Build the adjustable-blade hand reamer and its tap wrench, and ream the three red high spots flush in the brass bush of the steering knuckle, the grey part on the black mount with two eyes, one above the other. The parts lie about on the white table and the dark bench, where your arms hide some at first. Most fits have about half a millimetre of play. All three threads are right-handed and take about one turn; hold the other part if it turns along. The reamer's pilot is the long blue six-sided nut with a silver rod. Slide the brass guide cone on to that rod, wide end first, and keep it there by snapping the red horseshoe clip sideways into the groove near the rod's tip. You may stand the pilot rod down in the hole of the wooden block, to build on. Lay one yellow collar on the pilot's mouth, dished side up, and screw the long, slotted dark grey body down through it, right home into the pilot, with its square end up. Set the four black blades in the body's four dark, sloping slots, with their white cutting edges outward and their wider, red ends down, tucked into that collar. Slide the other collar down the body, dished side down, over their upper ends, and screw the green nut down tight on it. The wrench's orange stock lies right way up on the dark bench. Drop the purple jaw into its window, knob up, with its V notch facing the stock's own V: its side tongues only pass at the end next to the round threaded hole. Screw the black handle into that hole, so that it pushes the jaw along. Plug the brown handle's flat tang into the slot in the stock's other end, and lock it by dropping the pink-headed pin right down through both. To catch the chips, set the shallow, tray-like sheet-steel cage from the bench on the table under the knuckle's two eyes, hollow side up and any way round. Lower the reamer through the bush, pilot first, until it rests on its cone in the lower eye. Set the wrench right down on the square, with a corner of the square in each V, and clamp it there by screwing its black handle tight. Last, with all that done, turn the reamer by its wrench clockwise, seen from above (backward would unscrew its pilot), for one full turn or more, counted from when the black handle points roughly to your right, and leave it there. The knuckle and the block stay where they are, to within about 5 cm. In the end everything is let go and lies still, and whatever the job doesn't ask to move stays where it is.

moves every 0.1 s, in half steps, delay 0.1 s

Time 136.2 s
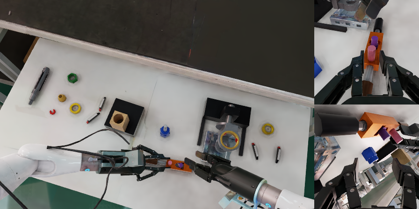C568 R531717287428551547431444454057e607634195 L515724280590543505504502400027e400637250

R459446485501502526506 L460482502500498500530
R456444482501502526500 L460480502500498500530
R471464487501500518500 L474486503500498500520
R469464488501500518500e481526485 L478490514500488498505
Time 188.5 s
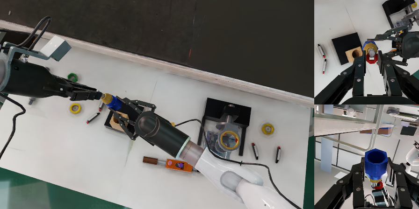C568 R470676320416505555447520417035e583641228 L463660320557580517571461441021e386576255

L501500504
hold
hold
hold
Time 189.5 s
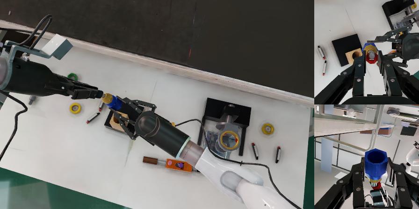C568 R470676320416505555447520417035e583641228 L464660321558580517571461441021e386576255

L503496507
L503498506
L501498504
hold
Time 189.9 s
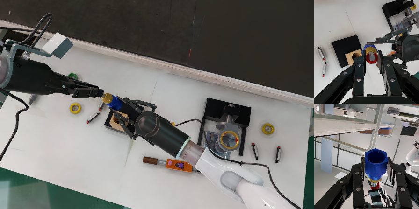C568 R470676320416505555447520417035e583641228 L465659321558580517571461441021e387576256

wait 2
L500500502500498500516
L500500502500498500516
L500500500500500500514
L499502494
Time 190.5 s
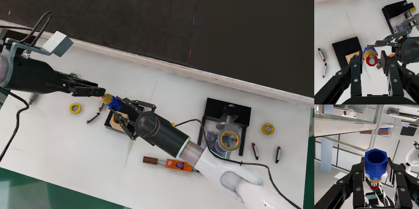C568 R470676320416505555447520417035e583641228 L465659322558579518571461441033e387576256

L499502496
hold
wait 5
L492486501
L486470501
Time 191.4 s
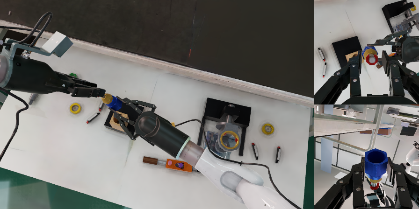C568 R470676320416505555447520417035e583641228 L464659322558579517571461441036e387576256

L480470504507506503500
L476480504511512504500
R500500500509500494490 L469504508516518509500
R500500500516498489490 L465520511521522512500
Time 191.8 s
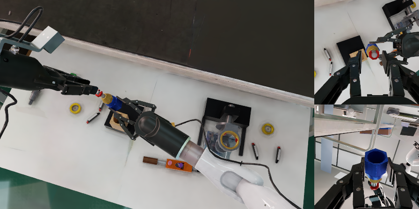C568 R470676320416505555447521418035e583641228 L460655322557580518568466435036e387575255

R499502496521496482490 L463528509523524512500
R500502498528494476490 L463530511523524512500
R502500502530494476490 L463530511523524512500
R502502502530494476490 L465530511523524514500
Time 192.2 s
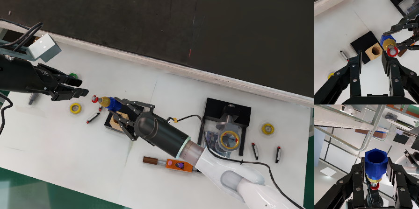C568 R470676319415507553454542421035e584640229 L452660324553582521556484419036e385577253

R502500502528494478490 L463530511521524514500
R502500500528494478490 L465528511521526514500
R502500502530494478490 L463530511521526514500
R502502502530494476490 L465530511521526514500
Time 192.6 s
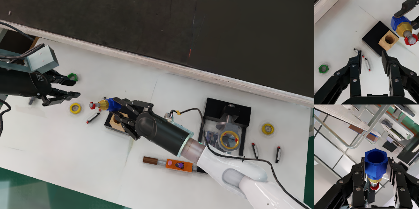C568 R470677319414510551467565431035e584639229 L445667325549584524540503408036e382579251

R502502502530494476490 L465530511519524515500
R502500502530494478490 L465528511519526517500
R502500502528494478490 L465528511519526517500
R502500500527494479490 L465528511519526515500
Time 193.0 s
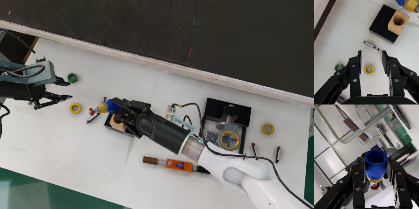C568 R470677319414513549482583447035e585638230 L438673327544586527519520404036e380582249

R502500502529492480490 L465530511519526515500
R504502501530492478490 L465528511517526517500
R502502500532492478490 L465528511517526517500
R500498500532492478490 L465528511517526517500
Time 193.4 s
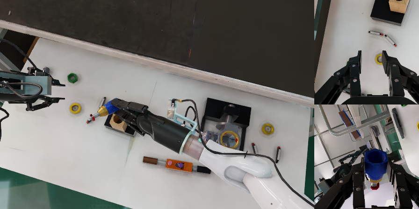C568 R470678318414516548499594465035e586636230 L430680329540587530496534406036e379584248

R502502502530492478490 L465528509517526517500
R502500502530492478490 L467526510517528517500
R502500502529492480490 L465528511516526519500
R502500502529492480490 L465528511516526519500
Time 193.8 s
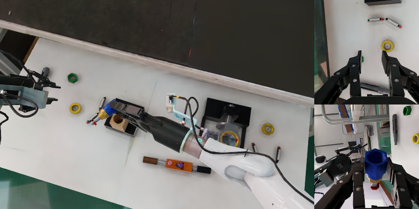C568 R469678318413519546516598488035e587635231 L423686330535588533472543414036e377587246

R502500502529492480490 L467528510516528519500
R504500501531490480490 L465528509514526520500
R504502501531490480490 L467528508514526520500
R502502502531492480490 L467528508514526520500
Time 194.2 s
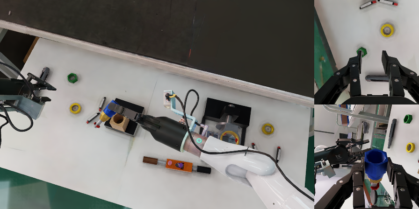C568 R470678317413522545530595511035e587634232 L416692332529588537449547427036e376588244

R502500502531490480490 L465528507514526520500
R502500502531490480490 L467528508514528520500
R503502504531490480490 L467528508512528520500
R502502502529490480490 L467528508512526522500
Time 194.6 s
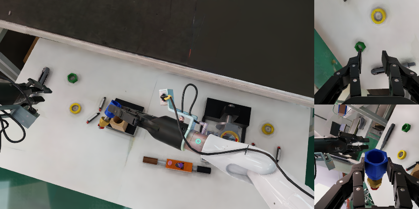C568 R470678317413525543541584534035e587633232 L408698334524589540429544445036e375590242

R502500502529490480490 L465528509512526522500
R502498502531490480490 L467528506510528522500
R502502502533490480490 L467526508510526522500
R505502503531490480490e500502498 L465526511510526522500
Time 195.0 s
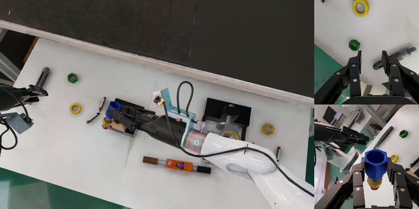C568 R469679317414528542549568555035e588632233 L401704335518589543413535464036e375592242

R503502504529488482490 L467528508508526523500
R502502500529488482490 L467526508508526523500
R500504498529488482490 L469526508509526525500
R500500500531488480490 L469526508509526525500
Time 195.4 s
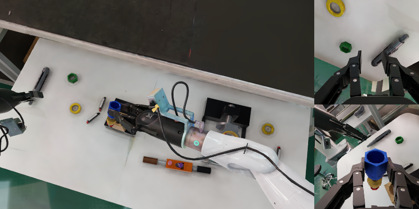C568 R470679316414530541551547573035e588632233 L394709337511588546403520484036e374594241

R503500504531488480490 L471526508509528525500
R502500502531488482490 L469526510507526525500
R503502504529488482490 L471526508507526525500
R502502502528488485490 L475522509506524523500
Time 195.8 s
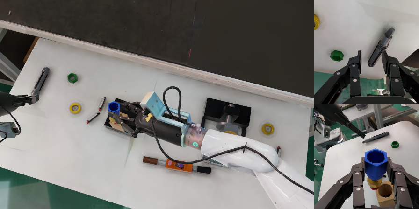C568 R470680316414533540548522585035e588631234 L387715339504587549400503504036e375595242

R500500502518492488490 L485516505503516516500
R500504502511496492490 L491510506503514514500
R500504502511496494490 L489510506505512513500
R503506504509498496490 L490512502502512512500
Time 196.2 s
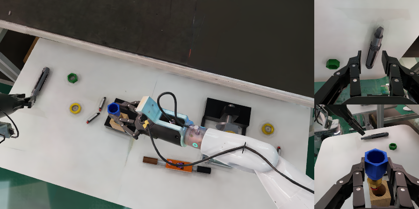C568 R469680316415534539544507590035e588631234 L382718340499586551402490515036e375596243

R500508502506498497490 L493510503502512510500
R500508500504498497490 L493506505501508508500
R501508504 L491508504501508508500
R501512504504500497490 L491508504502508510500e500512498
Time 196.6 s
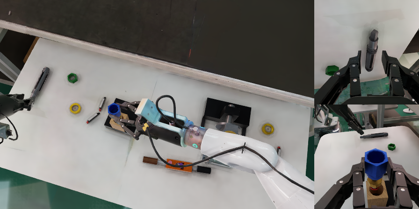C568 R470681316415534539542502590035e587631234 L380720341497585552404483522036e376597243

R500510502 L492506501501506508500
R500504502
hold
L504500501
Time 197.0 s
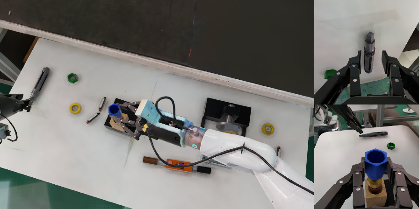C568 R470683316415535539542501591035e587632234 L379721341495585553405479525036e376599243

L504500501
hold
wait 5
R496506503
R495512507498500502490
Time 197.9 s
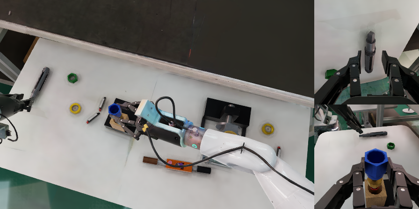C568 R470683316415535540543501590035e586633234 L379721341495585553405479525036e376599243

R494524503
R494532499
R493522495
R495518495
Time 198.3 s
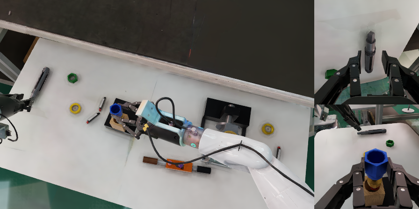C568 R470688318415535540543501590035e583636234 L379721341495585553405479525036e376599243

R497518496
R497522496
R495514497
R496506499
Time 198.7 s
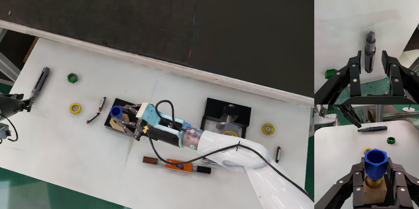C568 R469692317415535540543501590035e580638233 L379721341495585553405479525036e376599243

R497508496
R500512498
R500514498
R498514498
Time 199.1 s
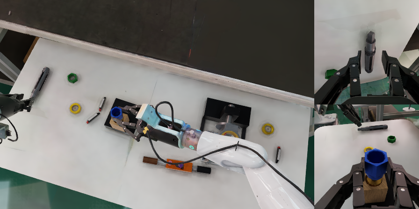C568 R469694317415535539542501591035e579639233 L379721341495585553405479525036e376599243

R498506498
hold
hold
hold
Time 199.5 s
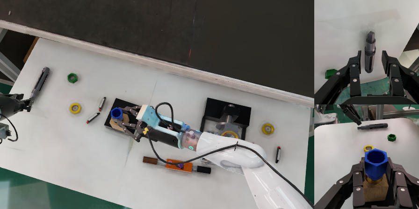C568 R469696317415535540543502590035e578640233 L379721341495585553405479525036e376599243

hold
R500502498
R500508498
R498512498
R496514499
R498512498500500502490
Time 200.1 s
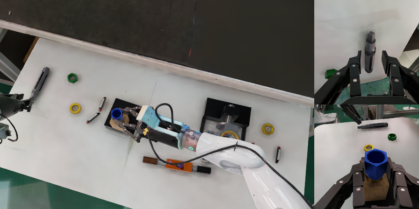C568 R469697317415534540543501590035e577641233 L379721341495585553405479525036e376599243

R498510498
R497508496
R498504498
R498504498
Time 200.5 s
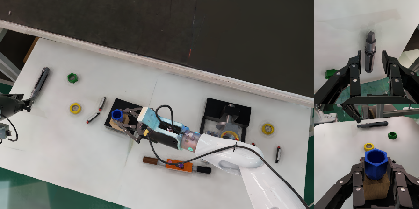C568 R469699317415534540543502590035e575642233 L379721341495585553405479525036e376599243

R498504498
R498508498
R500510500
R500512498
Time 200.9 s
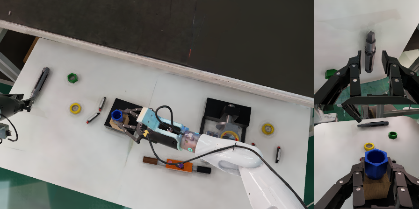C568 R469701317415534540543501590035e574643233 L379721341495585553405479525036e376599243

R498510498
R498506500
hold
hold
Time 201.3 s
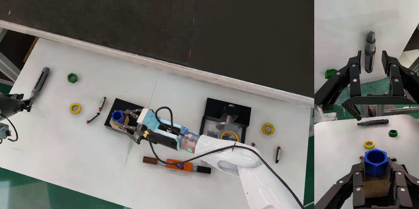C568 R469703317415534540543502590035e572644233 L379721341495585553405479525036e376599243

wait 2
R500500500500500500518
R500500500500500500518
R500500500500500500516
R502504498500498500505
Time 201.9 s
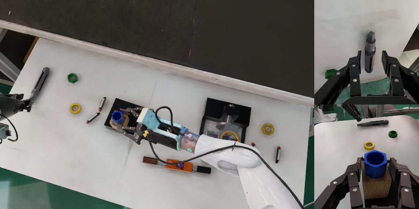C568 R469702317415533540543502590049e572644233 L379721341495585553405479525036e376599243

hold
hold
hold
hold
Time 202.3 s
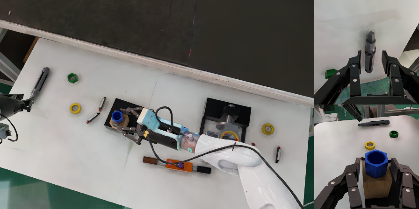C568 R469702317414533539542502591052e572643234 L379721341495585553405479525036e376599243

hold
hold
hold
hold
R515492493
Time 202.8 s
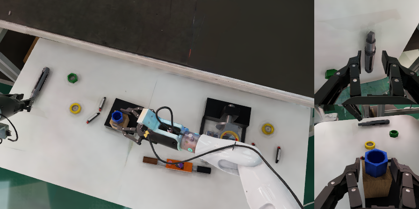C568 R469702317414533539542502591052e572643233 L379721341495585553405479525036e376599243

R530484486
R548488485
R554492484
R564492486498504498508
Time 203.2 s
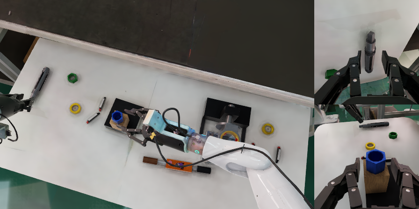C568 R474698315414533539542502591052e578642231 L379721341495585553405479525036e376599243

R573492488498506498508
R568498491498504498505
R568498495498506500500
R573494496498506500500
